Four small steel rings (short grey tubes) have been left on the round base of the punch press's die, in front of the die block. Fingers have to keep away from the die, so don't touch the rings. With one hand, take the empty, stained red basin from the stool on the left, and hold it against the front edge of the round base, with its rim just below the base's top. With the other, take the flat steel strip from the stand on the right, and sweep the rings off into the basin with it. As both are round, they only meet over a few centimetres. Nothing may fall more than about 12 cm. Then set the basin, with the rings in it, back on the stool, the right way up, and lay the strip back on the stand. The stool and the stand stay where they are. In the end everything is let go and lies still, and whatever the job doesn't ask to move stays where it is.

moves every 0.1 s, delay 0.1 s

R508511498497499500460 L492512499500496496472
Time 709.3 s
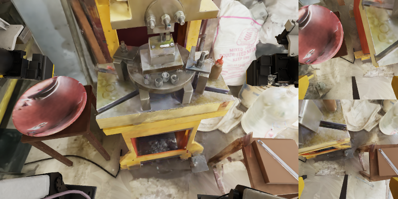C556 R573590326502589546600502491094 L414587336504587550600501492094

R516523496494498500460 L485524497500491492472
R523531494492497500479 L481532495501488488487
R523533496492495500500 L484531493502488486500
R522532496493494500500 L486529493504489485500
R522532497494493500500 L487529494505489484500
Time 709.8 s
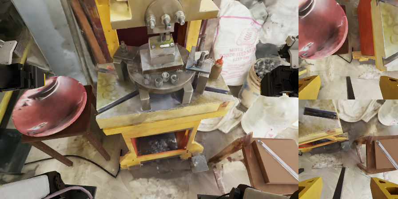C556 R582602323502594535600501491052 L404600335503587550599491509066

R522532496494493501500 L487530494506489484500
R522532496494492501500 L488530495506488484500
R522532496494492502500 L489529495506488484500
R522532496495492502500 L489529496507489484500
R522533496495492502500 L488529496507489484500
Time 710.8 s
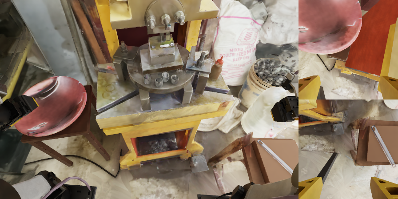C556 R601629318496598518600503502052 L386628329507578563583461539066

R522534494496490501500 L488533496507488482500
R522534493496490501500 L488532496508489482500
R523535492496490501500 L488532496508489482500
R524535491496491500500 L488531496508489483500
R524535491496490500500 L489531496508488483500
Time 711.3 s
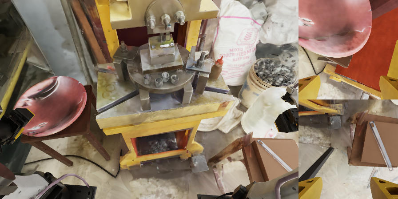C556 R611645315493599512599506511052 L376645327507571570565444551066

R523535491496490500500 L489531496508488483500
R523535490496490500500 L490531495508487481500
R523536490496490500500 L489532495508487481500
R523536490496490500500 L489531495508487481500
R523536490497490499500 L490531495508487481500
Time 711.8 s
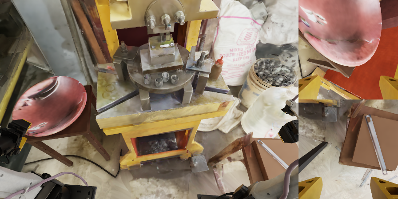C556 R620660312491599506598508521052 L367660324503564577545431556066

R525534491497490499500 L491532496508487481500
R525533491497490498500 L491532497509487481500
R526534493498490498500 L492533499509487480500
R530532495499490496500 L493533501509487479500
R531531496499490496500 L496533507510488477500
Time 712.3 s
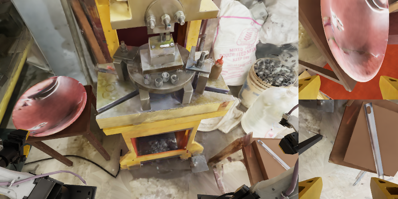C556 R627674309490599502595509529052 L360675322499558581525421557066

R531531495499490496500 L496532513511489477500
R530531495500490496500 L498517511509493482500
R529532495500490496500 L500504508506496486500
R528533495500490496500 L499493506505499493500
R527534496499490496500 L497493506505500497500
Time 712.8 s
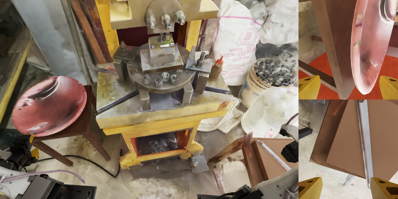C556 R637690306493600500591506540052 L359686324499553585500415553066

R520522498499493497500 L498494506505501499500
R518521498500493497500 L498494505504501499500
R519520499501493496500 L499496504503501499500
R520522499500494497500 L500498502
R513516497499495498500
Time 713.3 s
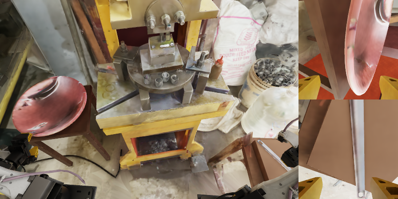C556 R641701305495600499588505547052 L358684325500550587500413550066

R513513499500496498500
R513511500501496497500
R513512500501496498500
R511512499500497498500
R511511500500497498500
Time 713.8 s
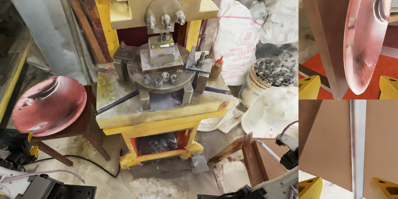C556 R642706304496600498586505551052 L358684325500549587499413549066

R512510500500497498500
R512509500500498498500
R512509500501498497500
R511506500501498497500
R509504500
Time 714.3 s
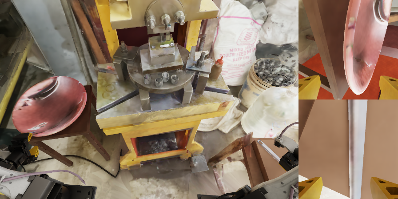C556 R644708304497600499585503553052 L358684325500549587499413549066

R507503499
R507503499
R507503499
R507503499
R506502500
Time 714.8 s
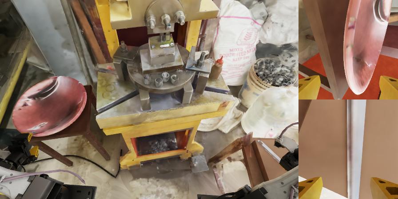C556 R644709304497600499584503554052 L358684325500549587499413549066

R505500501
R504500501
R502500501
hold
hold
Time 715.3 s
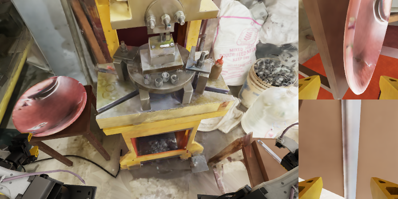C556 R646709304498600499584502554052 L358684325500549587499413549066

hold
R501511501500501501500 L500505509
R503522502 L500510518
R501524501 L503515523
R497520499 L504517523498499495500
R499512500 L502516521498497495494
R502508501 L500515521498497496494
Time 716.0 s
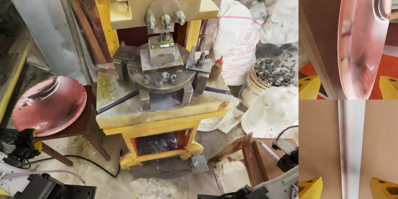C556 R646717304497600498584503554052 L359688333501548588504412548065

R502507501500502499494 L500514518497497495485
R500508500500502500494 L500513516497496495487
R499508500500501500491 L499510512498496497486
R498509500500501500493 L500509509498497497492
R496509499500501501460 L500507504498497497460
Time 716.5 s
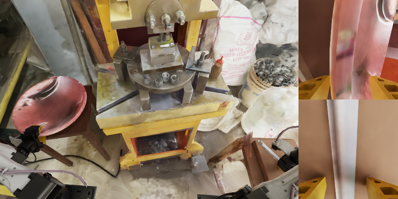C556 R648719305499600499584501554040 L359693341501548588502412548041

R495509498499501502460 L499504502498497498460
R493509497499501502480 L499502501499498499483
R493509496499501502480 L499497502501500500487
R493509496499501502480 L499497502501500500487
R492509496 L499497502501500500487
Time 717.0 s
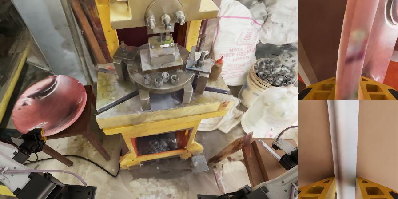C556 R648719305500600500584500554021 L359695341500550587499413550014

R493499497 L499491502
R493489496 L500484502
R493475496 L499470502
R494462497 L499456502
R497463499 L499458503503501502490
R509466505502501496490 L498465507506503503490
R511472506502501495490 L500473507507504502490
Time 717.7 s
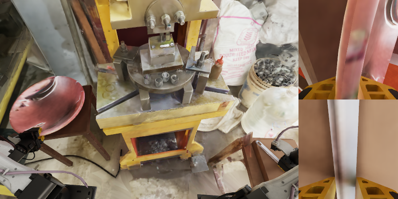C556 R644716303495600497584506554021 L358690340498555583496417555014

R508476504502501497490 L503477506507504501490
R507477504502501497490 L502476507507505502490
R507480504502501497490 L503476507508505502490
R506485504501501497490 L502477508508505502490
R502493502 L504482506507505501490
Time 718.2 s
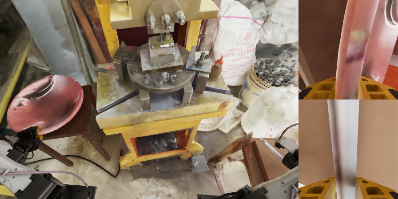C556 R647710305499600499584501554021 L357687340497554584498416554014

R498499500 L505489504505504499490
R497501499 L504495502503503499490
L502498501
hold
hold
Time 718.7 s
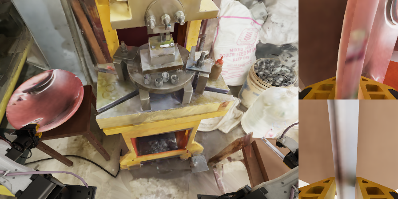C556 R647710304499600499585502553021 L359684342501550587499413550014

hold
hold
R496487502502496499490 L503487498
R492473505503493498490 L507474496499498500490
R490462508505489497490 L510463494
R491458513507487496490 L509461494
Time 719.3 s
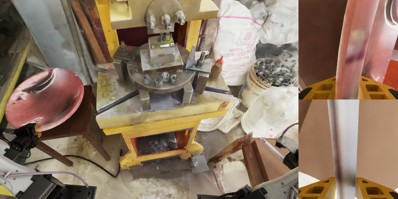C556 R644704303500600499583501555021 L361676340501549587499413549014

R486460516508485496490 L511464493499497500490
R481464517508484498490 L514468492498496499490
R477467517507484498490 L516470491498496499490
R478467517508484498490 L515470491497495499490
R476467518508485497490 L514471490497494499490
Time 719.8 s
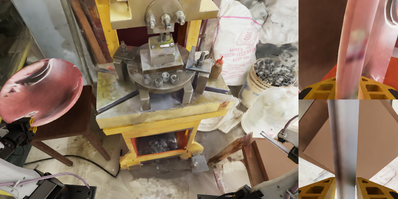C556 R639688306504600506574493567021 L368661338500548588499412548014

R476467518508485497490 L514471490497494499490
R475467518508485497490 L514472491497493499490
R475468518508485497490 L514473491497493500490
R474469518508486497490 L514473491497492500490
R473470518508486497490 L513473491497490499490
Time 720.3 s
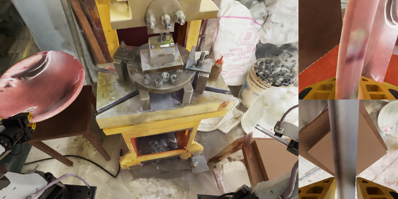C556 R629672312510598516560481577021 L378644334497548587498413548014

R472470518508487497490 L512474491496489499490
R472470518508487497490 L512474491496489499490
R472471518508487497490 L511475490496488500490
R472471518508488497490 L509472490497487501490
R471472517508488497490 L507468490498487502490
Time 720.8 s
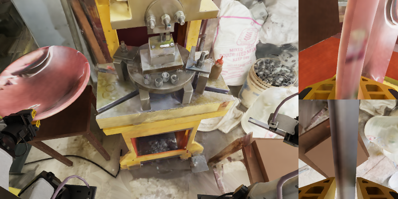C556 R619658317514595526547470583021 L391633329495551586493414550014

R470472517509489497490 L506465490499487503490
R470473517509489497490 L505460490500487504490
R470473517509489497490 L504456489501487505490
R470473517509490497490 L504456486502488505490
R470473516508491497490 L504458484502488505490
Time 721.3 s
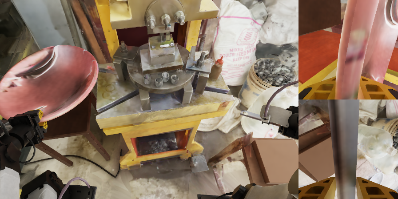C556 R608644322518590539533457584021 L403625323494553585490415552014

R470474516509491498490 L505461481501489505490
R471474516509492498490 L505461480501490506490
R470475516509493498490 L504462478501492506490
R469475516509493498490 L502463477502493506490
R470475515509494498490 L502464475503495506490
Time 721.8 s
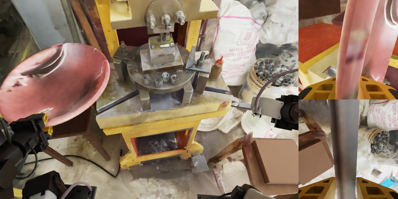C556 R598632327520583552521445581021 L415617314499554584493416554014

R472476514509495498490 L503464475503498507490
R473476514509495498490 L504465474503502507490
R473476514509496497490 L504466473504505506490
R473475515510496497490 L502468474504508506490
R474474516511496496490 L502471475505510505490
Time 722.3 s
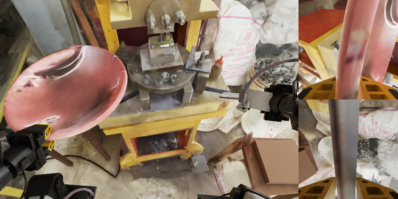C556 R585620332518574565510433574021 L426610301515555582505416555014

R475474516511497496490 L497474478505508504490
R475475516511497496490 L492476481506505504490
R475475516511498496490 L493478484506507505490
R475475517512498496490 L497480484506510504490
R476476517511499496490 L499482486506512504490
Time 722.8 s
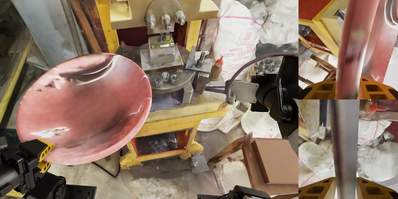C556 R573608338516560578499421561021 L433606289539554574520416550014

R477479516511501496490 L501484487506515504490
R479482516510502497490 L502485488506516504490
R480484515510504497490 L503486490506516503490
R483490514508506497490 L504488493506516503490
R485494514507507497490 L505490495506516503490
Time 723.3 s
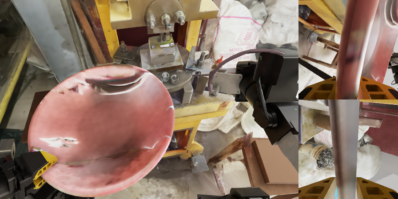C556 R561599343516546588493412547021 L438605280561553559534415541014

R489500514505509497490 L508493498506516503490
R491506514503509498490 L511496500506516503490
R494509512502509498490 L517502503506516503490
R496509511502509498490 L521509505505516504490
R497508509501508498490 L524516507504514505490
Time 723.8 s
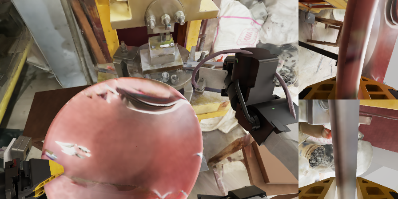C556 R555596347522537590493408539021 L445605275579550536544414525014

R498508508500506498490 L527520509504512505490
R500508507499505499490 L527525514504506505490
R500507506499503499490 L525527517503501505490
R499507506 L516520517503497505490
R498506506 L513517518503494505490
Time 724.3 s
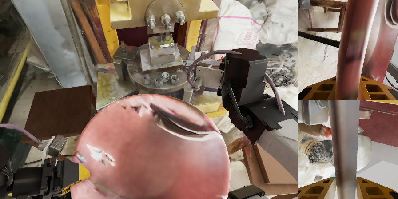C556 R554597347527535590494408538021 L457615274584550518549414514014

R498506506 L512513521504491504490
R498505505 L511513525504488504490
R499503503 L508513528503485505490
R499500502 L506511527504484505490
L505508526504485504490
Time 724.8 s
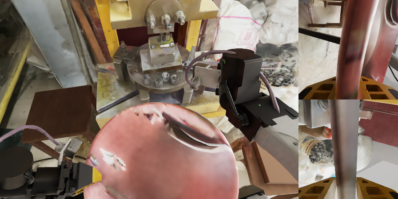C556 R554598349528536589494408539021 L463621274585551513550414513014

L505506525504485503490
L505505525504486503490
L504505525504486503490
L504506524504486504490
L502504523504487504490
